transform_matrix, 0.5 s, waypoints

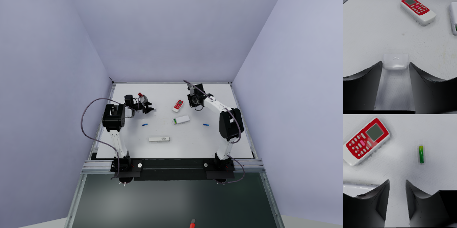R 443 -154 92, 57 23 -79, 37 -93 0, 28. L 452 166 56, 41 -89 -21, -91 -41 -3, 48. Camera -171 21 957, 52 -1 -85, -1 -100 1
right matrix: 0.733 0.372 0.569 0.443 0.294 -0.928 0.228 -0.154 0.613 0.001 -0.790 0.092; gripper: 0.028
left matrix: 0.058 -0.911 0.409 0.452 -0.203 -0.412 -0.888 0.166 0.977 -0.032 -0.209 0.056; gripper: 0.048

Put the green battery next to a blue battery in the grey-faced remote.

right matrix: 0.635 0.455 0.624 0.491 0.325 -0.890 0.319 -0.197 0.701 0.000 -0.713 0.068
left matrix: 0.057 -0.911 0.408 0.452 -0.203 -0.411 -0.889 0.166 0.978 -0.032 -0.208 0.056; gripper: 0.043
